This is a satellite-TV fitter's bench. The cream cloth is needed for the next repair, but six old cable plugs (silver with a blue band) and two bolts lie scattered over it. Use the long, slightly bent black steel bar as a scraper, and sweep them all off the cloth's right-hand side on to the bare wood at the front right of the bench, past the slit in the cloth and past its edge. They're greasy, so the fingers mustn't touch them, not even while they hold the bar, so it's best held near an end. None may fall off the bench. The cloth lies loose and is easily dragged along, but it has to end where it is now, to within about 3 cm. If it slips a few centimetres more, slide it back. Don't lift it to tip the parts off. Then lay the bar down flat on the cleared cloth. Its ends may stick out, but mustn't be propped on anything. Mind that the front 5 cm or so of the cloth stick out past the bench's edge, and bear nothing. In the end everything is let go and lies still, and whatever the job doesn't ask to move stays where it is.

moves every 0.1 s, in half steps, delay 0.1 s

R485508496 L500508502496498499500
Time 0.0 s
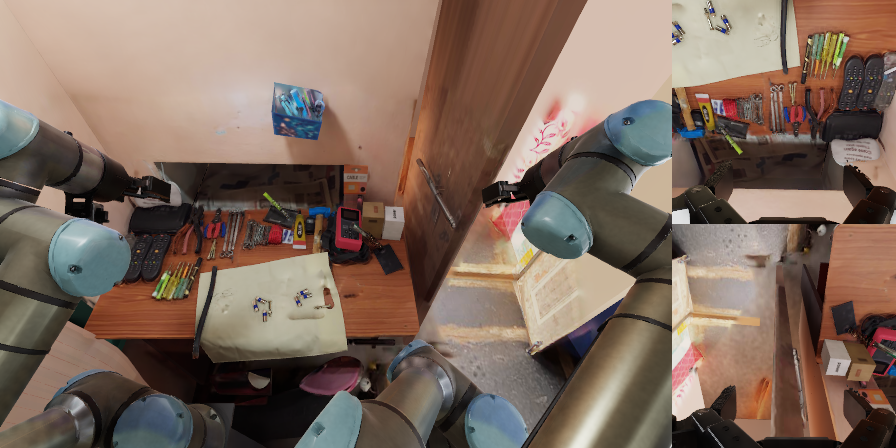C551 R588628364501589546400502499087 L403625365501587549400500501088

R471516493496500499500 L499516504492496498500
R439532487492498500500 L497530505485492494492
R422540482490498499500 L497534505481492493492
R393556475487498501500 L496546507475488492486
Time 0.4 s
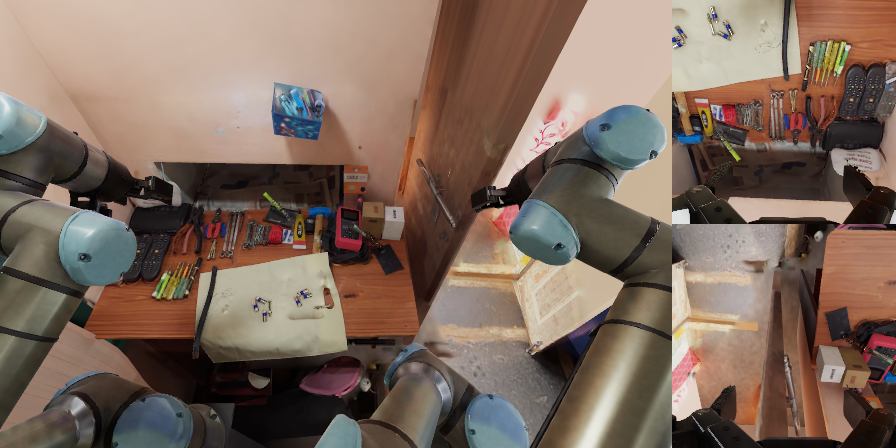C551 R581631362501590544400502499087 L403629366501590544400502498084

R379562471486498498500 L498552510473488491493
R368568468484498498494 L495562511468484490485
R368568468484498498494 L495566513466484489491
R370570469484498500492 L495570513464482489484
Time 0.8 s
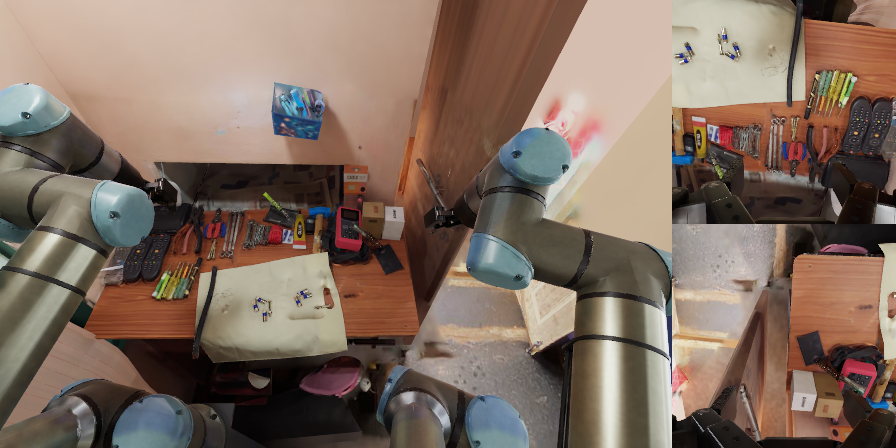C551 R559643357501594535400502497084 L402639368504596527401507489069

R369572471484498500500 L495572513464482489491
R369572471485498500500 L495572513464482489483
R368572468484498500500 L495570513464482489490
R368570468484498500500 L495570513464484487483
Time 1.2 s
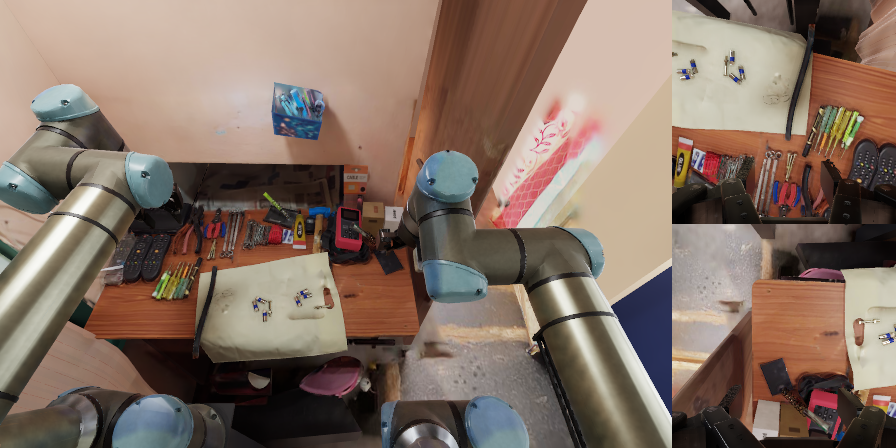C551 R535656352501597526400502496079 L401652370509599504404510476052

R368570468484498498500 L495570513462482486491
R367568470486498498494 L495572513462482486483
R367568470485498500494 L495570513462482488491
R367568470484498500493 L495570513464484489483
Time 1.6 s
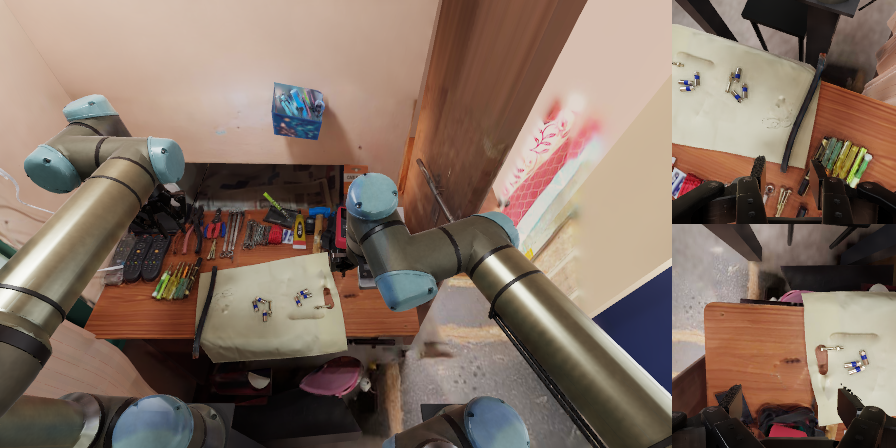C551 R511669346501599516400502494076 L400665372518597482408510463035

R365568470484498500500 L497570514464482489491
R366568468484498500500 L497570514464482489484
R366568468485498500500 L495568513464482489491
R366568468484498500500 L495562513468484490486
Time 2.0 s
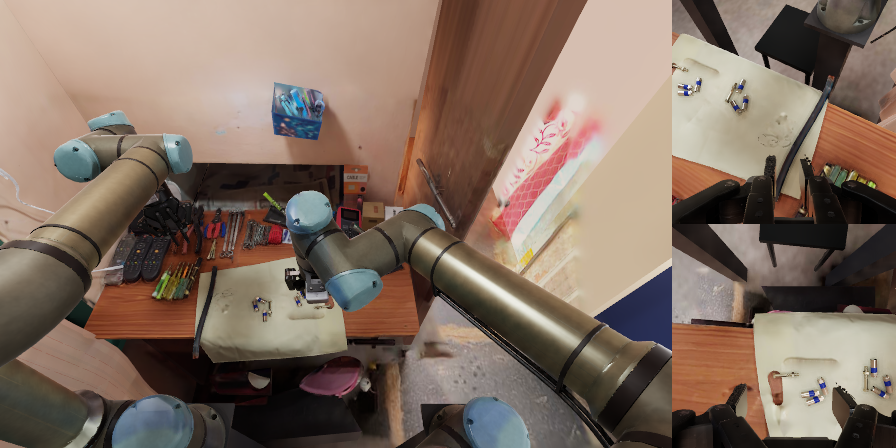C551 R490680341501600507400502493072 L400676374527590465413507452021

R366568468484498498500 L495556511469486490492
R367570470484498500494 L498548510475488492489
R368570468485498500494 L498542508477490492495
R366570468484498500492 L499530506485492494493
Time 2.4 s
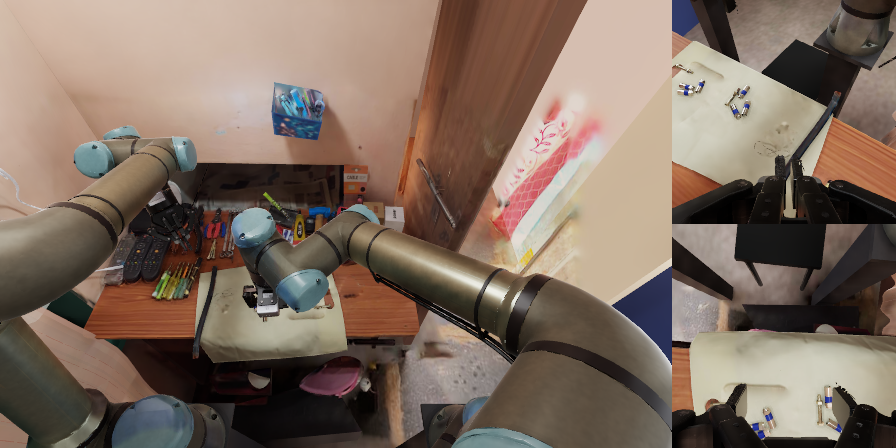C551 R463694334502600495400502492069 L399688376537579450418502443004

R366568468484498500500 L499522506487494495500
R364564467484498500500 L499512504494496499500
R364560467485498500500 L500506502
R360552466486498498500
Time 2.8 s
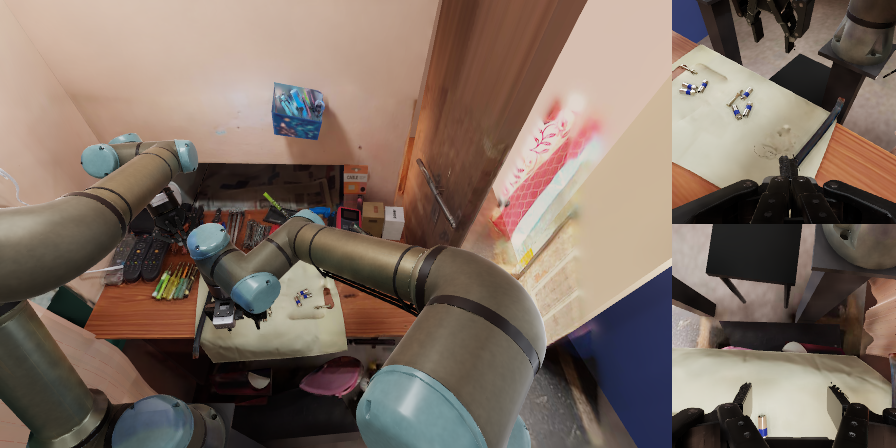C551 R439706328502599485400500490064 L399691377540574447420500440000

R360546468486498498500
R373532472488498499495
R389524474490500499495
R423514480492500500500
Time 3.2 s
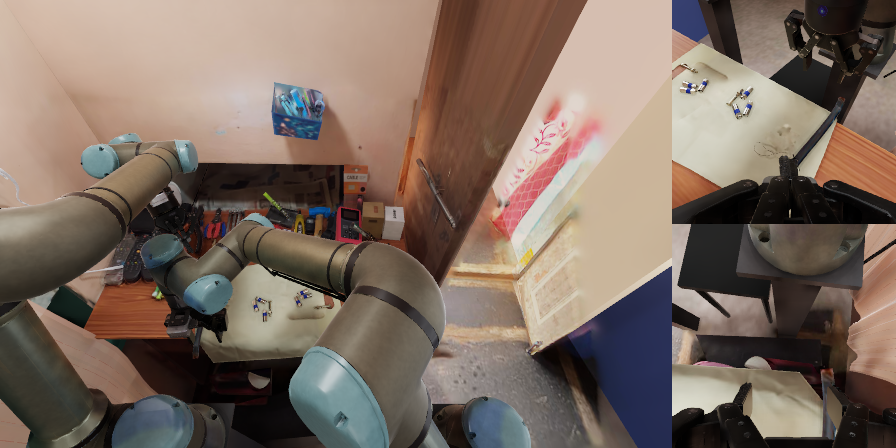C551 R414713323503597477401500489062 L399691377540574447420500440000

R444512486
R475506494
R488504497
hold
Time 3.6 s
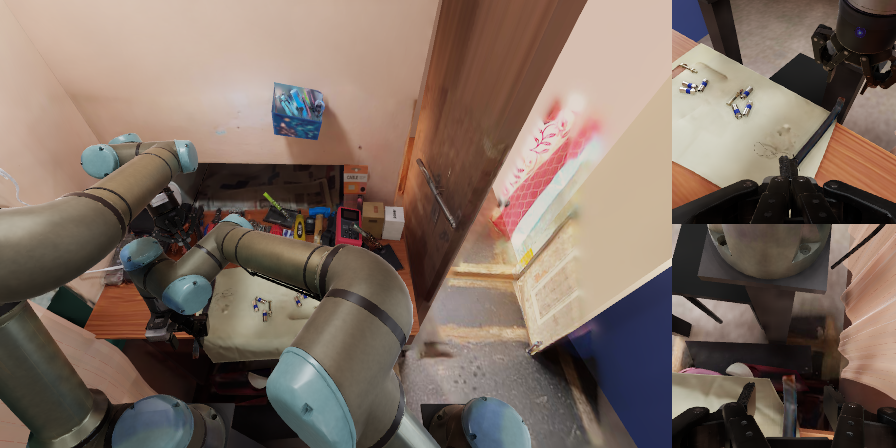C551 R405715321503597474401500489059 L399691377540574447420500440000

hold
R498518501500500500495
R497532503500500500495
R499554506500500500488
R499566506500500500492
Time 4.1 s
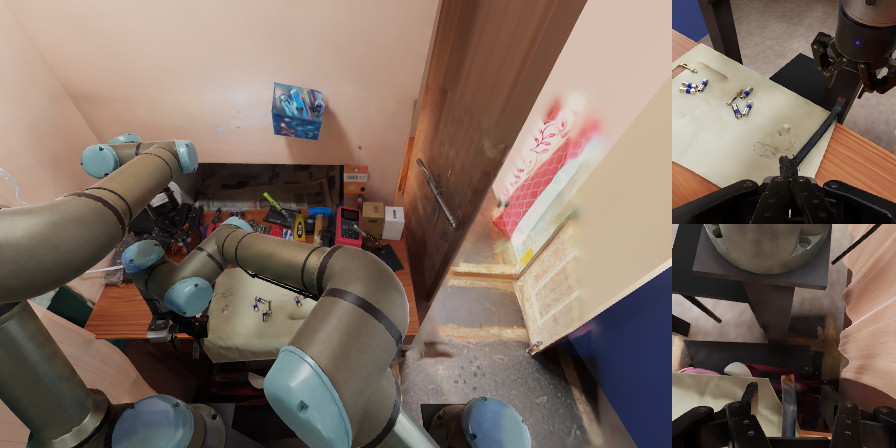C551 R405719321503597474401500489054 L399691377540574447420500440000

R501564504500500500487
R500554502500500500494
R501534502500500500494
R500524502
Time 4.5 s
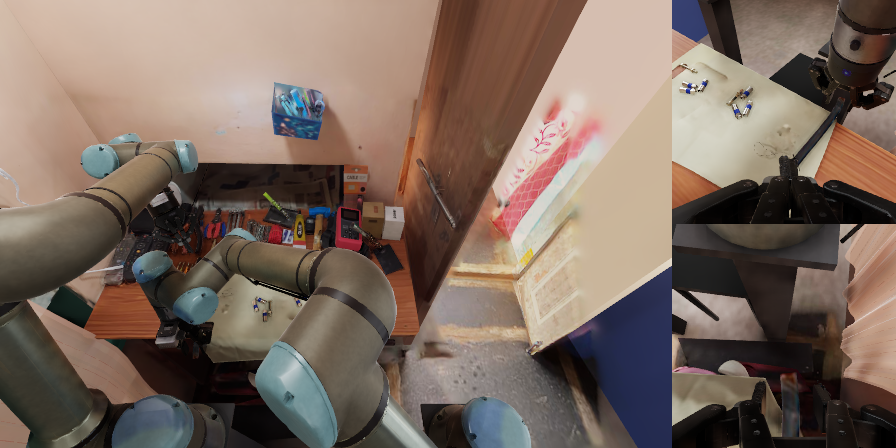C551 R405729322503597475401500489041 L399691377540574447420500440000

R501510502498500500460
R502504500498500500460
R502500500500500500460
R500500502500500500475
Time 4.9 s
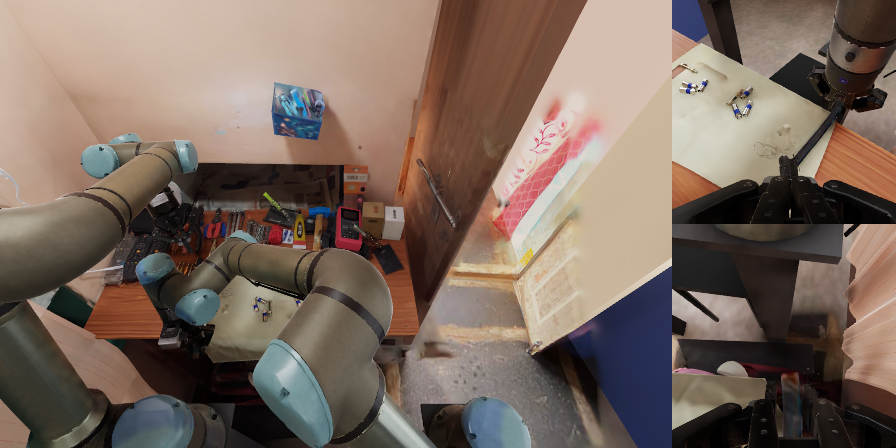C551 R405731322503596474401500489022 L399691377540574447420500440000

R500498502500500500480
R500498500500500500480
R500498502502500500480
hold
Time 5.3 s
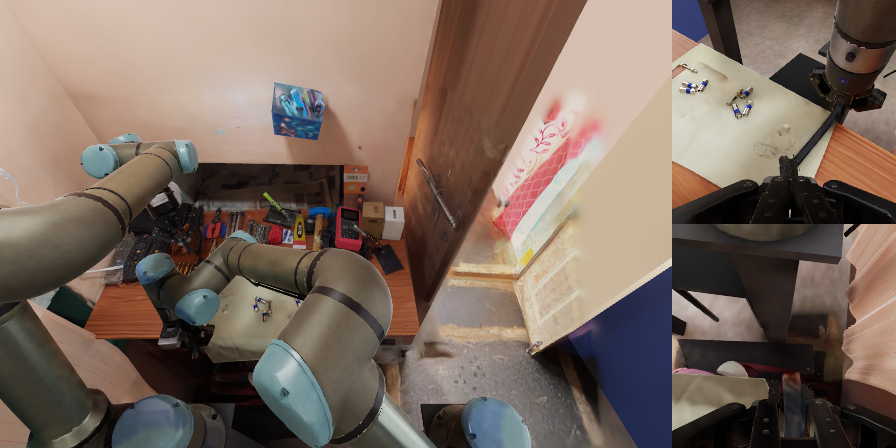C551 R405731322503596474401500489019 L399691377540574447420500440000

hold
hold
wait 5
R509490496 L502514499
R516480494 L507530496
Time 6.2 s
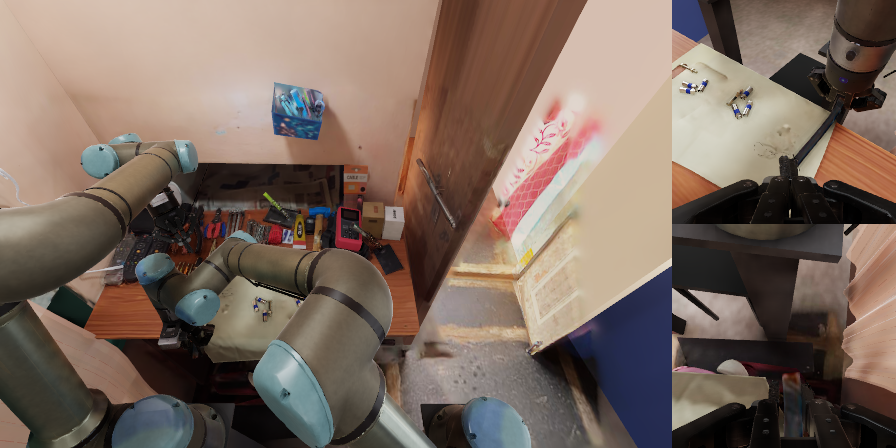C551 R405731322503597474401500489019 L399692377540574447420500440000

R543480484500496500490 L515560491
R561490479 L519582488
R579498475500492500490 L524600488
R579500475500494500490 L526604488
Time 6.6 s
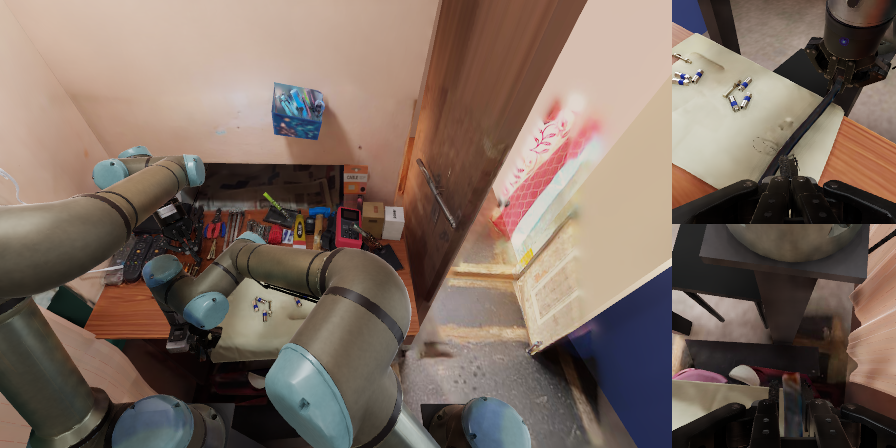C551 R413728319503597474401500487019 L401702376540575447420500440000

R574504476500494500490 L526602486
R568508478500496500490 L524598486
R552510484 L519578488
R540512490 L514560493
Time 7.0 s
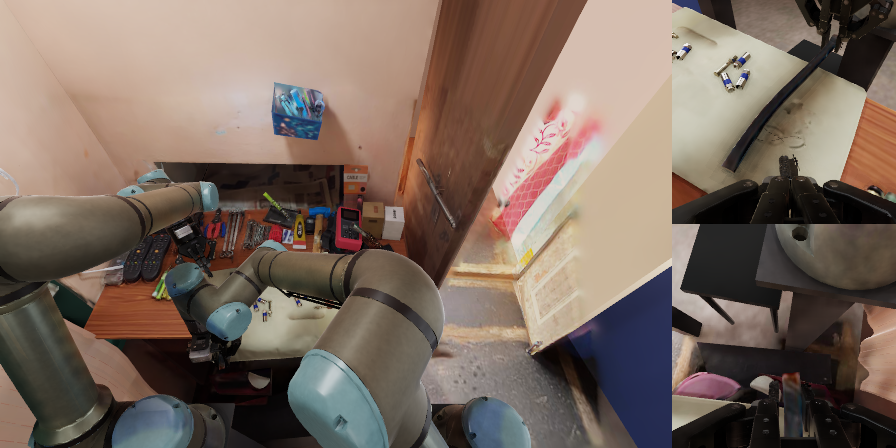C551 R426729314504597475401500484019 L406720373540575447420500440000

R520508495 L507538498
R508504500 L502528499
L500514498
L500506498
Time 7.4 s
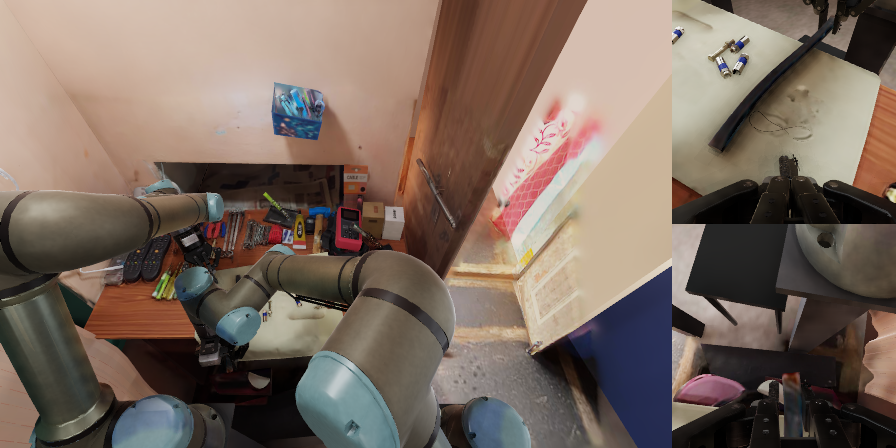C551 R430730313504597475401500483019 L407727373540575447420500440000

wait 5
L500504500
L500506500
L500506500
L500504500
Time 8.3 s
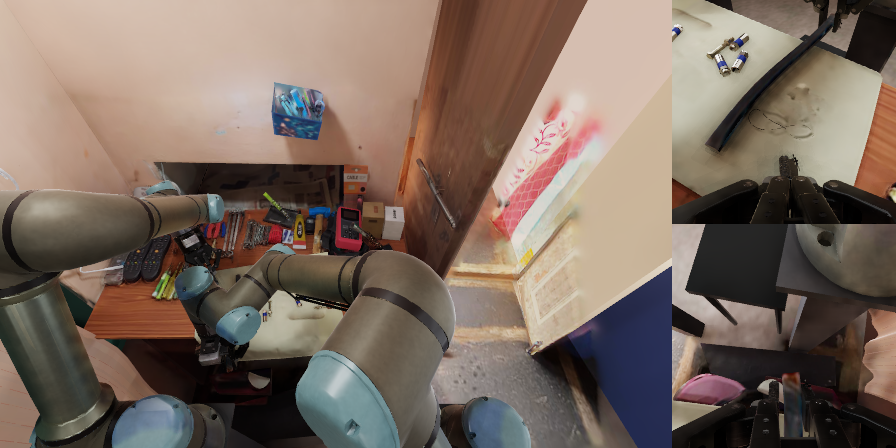C551 R430730313504597475401500483019 L407728373540574447420500440000

hold
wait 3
R512500501
R522500502 L500502500
R543500501
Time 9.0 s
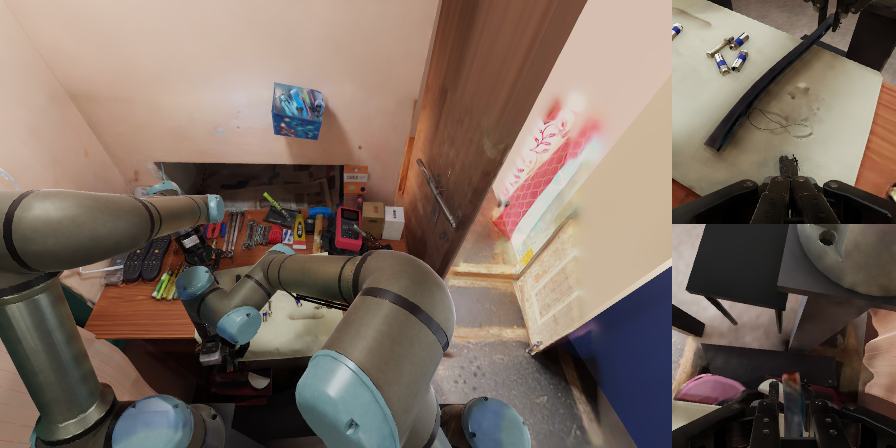C551 R431730313505597475401500483019 L407728373540574447420500440000

R551498503
R567498503
R571496504
R578496503
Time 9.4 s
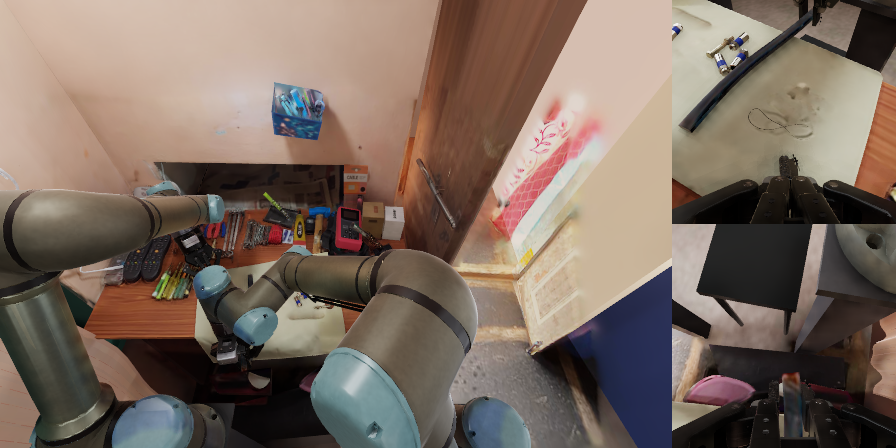C551 R441730314505597474401500483019 L407728373540574447420500440000

R575498505
R577498505
R577498505
R577498505
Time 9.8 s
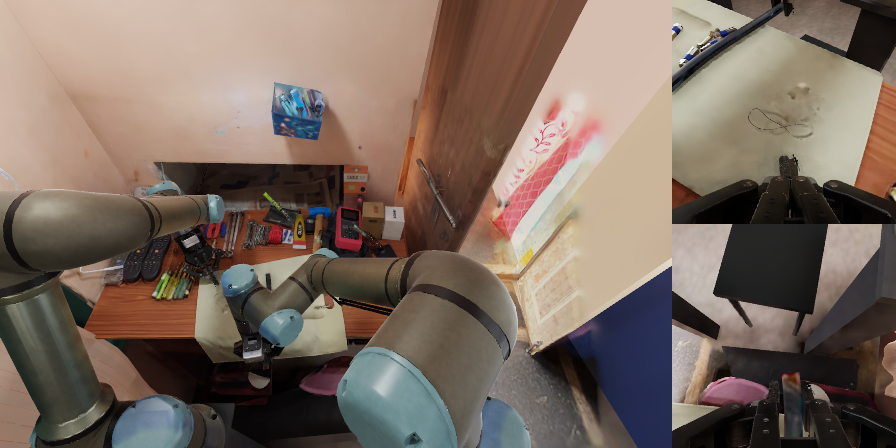C551 R455730315505597474401500483019 L407728373540574447420500440000

R577498505
R577498505
R577498505
R576498503
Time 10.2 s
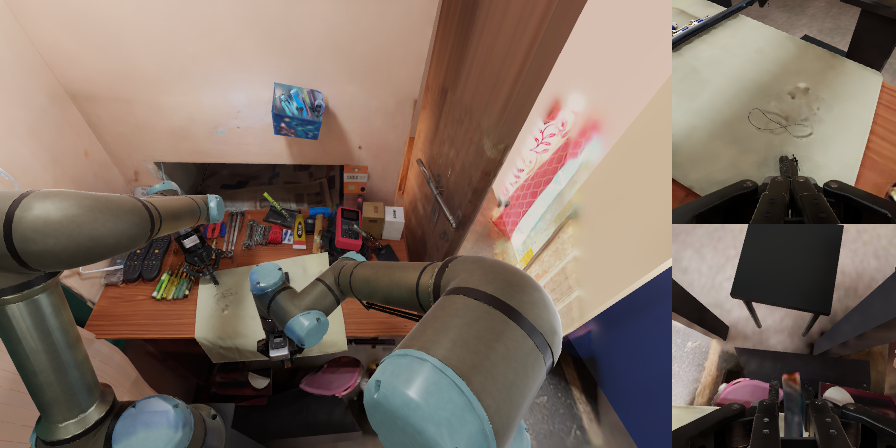C551 R469730316505597474401500483019 L407728373540574447420500440000

R578498503
R578498503
R577500505
R577498505
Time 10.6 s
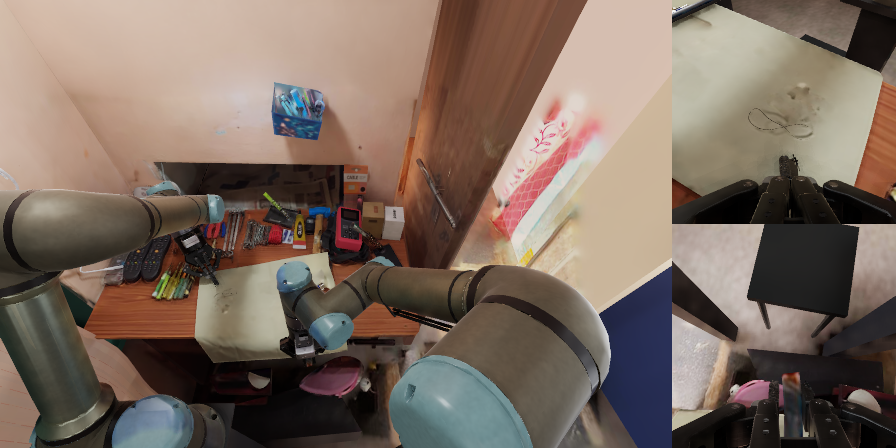C551 R483730316504597474401500483019 L407728373540574447420500440000

R577498505
R577498505
R578500503
R578500503
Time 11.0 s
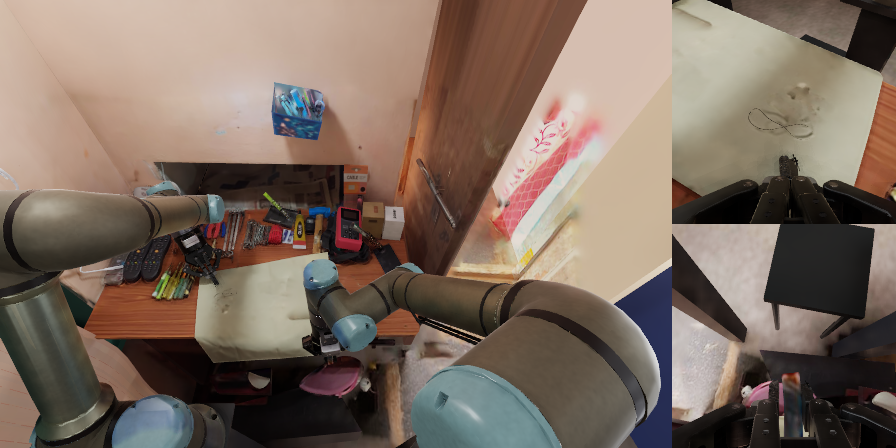C551 R497730317504597474401500483019 L407728373540574447420500440000

R576500503
R567500505
R559500503
R543498501
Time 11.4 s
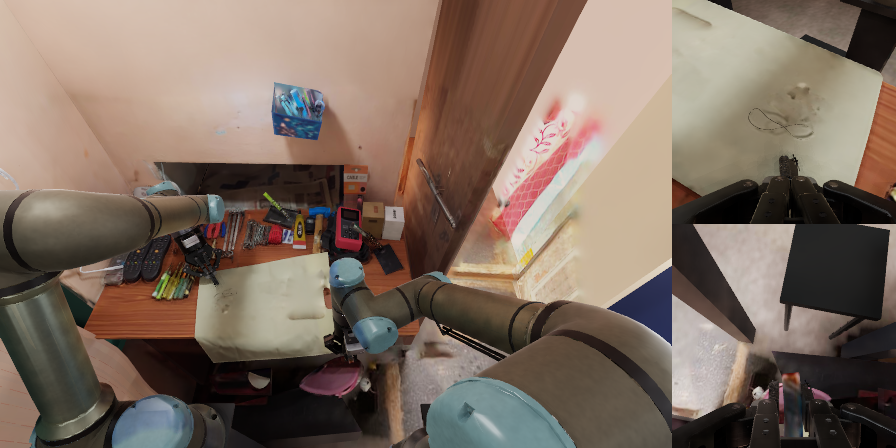C551 R510730318504597475401500483019 L407728373540574447420500440000

R533498500
R516500500
R508500500
hold
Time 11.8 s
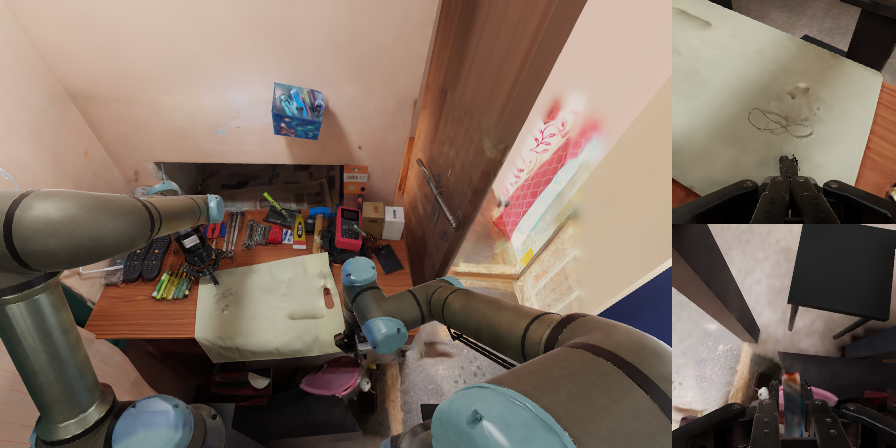C551 R516730319504597475401500483019 L407728373540574447420500440000

hold
hold
hold
hold
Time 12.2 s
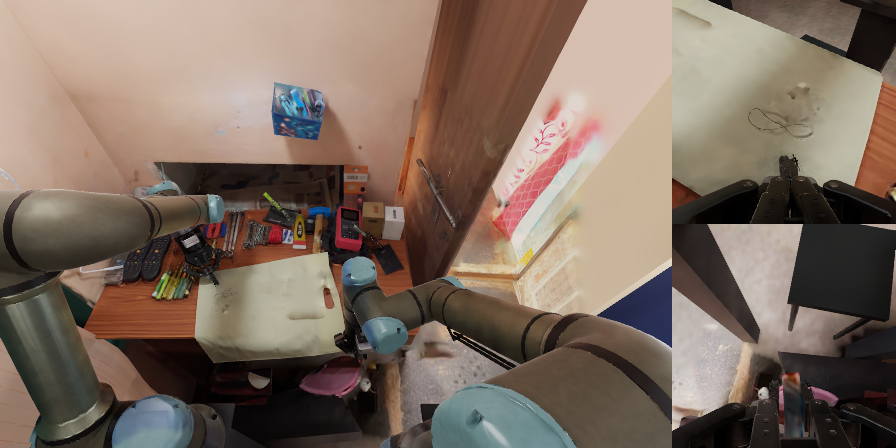C551 R516730319504597475401500483019 L407728373540574447420500440000

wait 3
R486490498 L498488501
R471478499 L497474503
R435470502 L491446512500498500514
R410470504 L487426519502496500512
R375482503502502500490 L477406533502488500538
